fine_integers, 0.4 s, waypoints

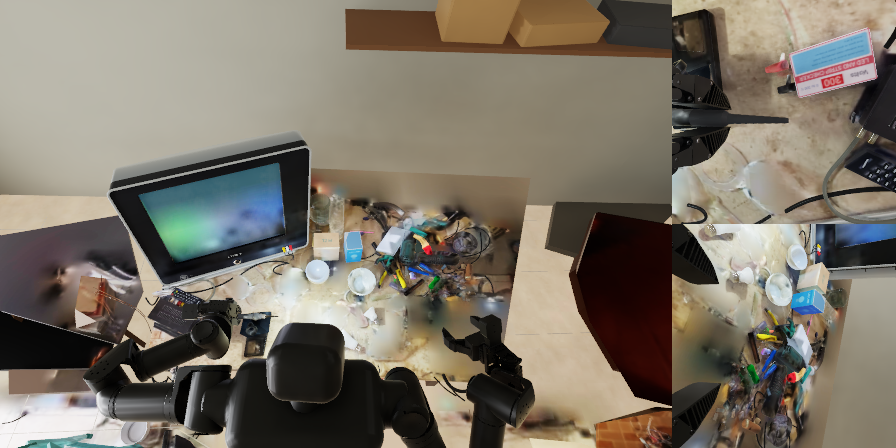R 257 -438 259, 75 32 -59, 38 -92 -1, 94. L 333 288 77, 27 -5 -96, 96 1 27, 18. Camera -131 -46 1346, 57 -1 -82, 1 -100 2
25669,-43806,25885,-25951,-5104,-13197,9440,33271,28776,7708,20566,20536,2237,1822

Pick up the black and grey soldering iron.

25669,-43806,25885,-25951,-5104,-13197,9440,30681,29537,12701,20012,18982,5987,0
